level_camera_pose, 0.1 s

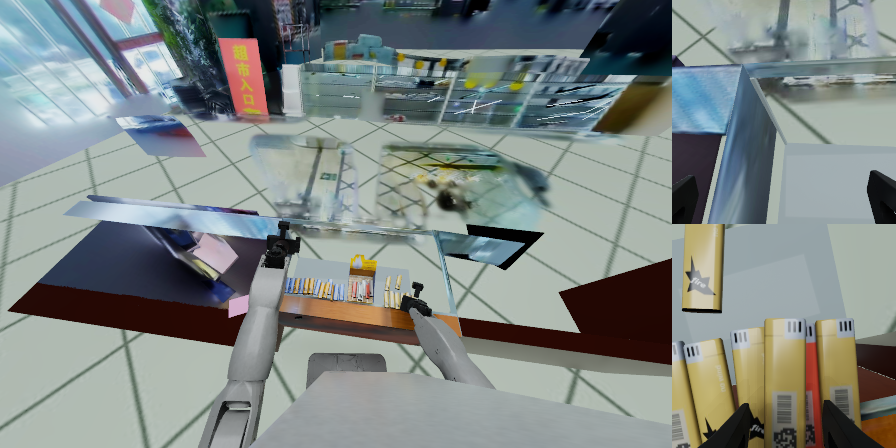R 343 959 218, 14 90 41, 94 0 -33, 38. L -229 726 439, -8 61 79, 99 17 -3, 89. Base. Camera 1003, -1 81 58, 100 1 0
R586740305514590541594500467038 L443681360492561579599517497089 B500500500

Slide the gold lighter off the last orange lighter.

R586742306514590541594500467039
